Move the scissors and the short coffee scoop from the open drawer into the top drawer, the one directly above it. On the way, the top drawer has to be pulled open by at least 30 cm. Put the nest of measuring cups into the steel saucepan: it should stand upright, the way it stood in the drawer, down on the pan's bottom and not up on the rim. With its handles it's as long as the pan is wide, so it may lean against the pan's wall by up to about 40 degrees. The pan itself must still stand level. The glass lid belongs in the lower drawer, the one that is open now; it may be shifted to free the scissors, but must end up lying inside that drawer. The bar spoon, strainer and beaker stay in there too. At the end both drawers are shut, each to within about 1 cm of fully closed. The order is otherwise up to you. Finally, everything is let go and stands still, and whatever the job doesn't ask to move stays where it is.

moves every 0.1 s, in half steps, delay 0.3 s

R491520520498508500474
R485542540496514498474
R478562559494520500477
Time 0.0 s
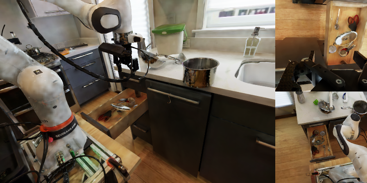C530 R477571410491599512424485563083e395461335

R476574569490524502487
R476578571488526504500
R488560554490520504500
R490558556488520504500
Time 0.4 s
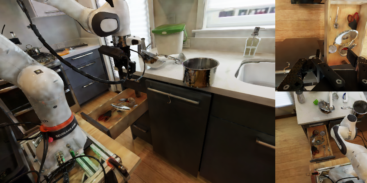C530 R473576416492599511428487568058e398460339

R492558560488522504500
R490562572486526504500
R494550562488520504500
R492556566488522504500
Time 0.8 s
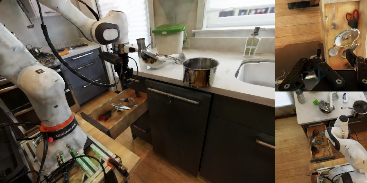C530 R469587424491599504436491576058e405458349

R494560570488524502500
R490566576488526500500
R492554564492520500500
R492558566494522498500
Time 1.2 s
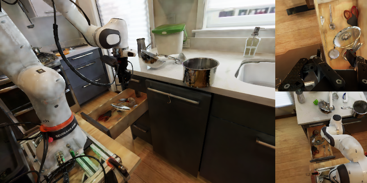C530 R467593430490600500443495582058e411458358

R492560568494524494500
R490566574494528490500
R492554560496522492500
R490558562498520490500
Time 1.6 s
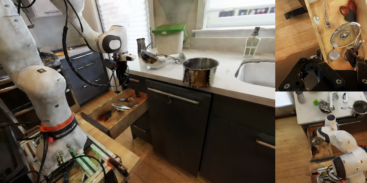C530 R464602438491600497451498587058e417460368

R492560564500522486500
R492566572500526484500
R492554560500520486500
R490558562502520486500
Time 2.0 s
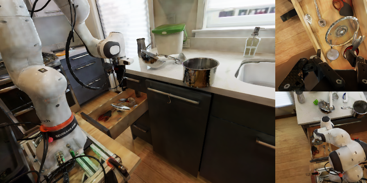C530 R461610446495600497461501592058e421463377

R490562566504522486500
R490568572506524484500
R494556558504520486500
R494560562504520486500
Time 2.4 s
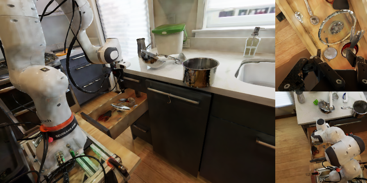C530 R457619455502600498472502596058e424467387

R494562566504522486500
R494568574506524484500
R496558560504518488500
R494562562502518490500
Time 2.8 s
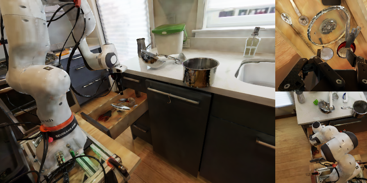C530 R454627463509600500482502598058e424472396

R498560560502518490500
R500556562502518490500
R498552558504516490500
R501542548502512492500
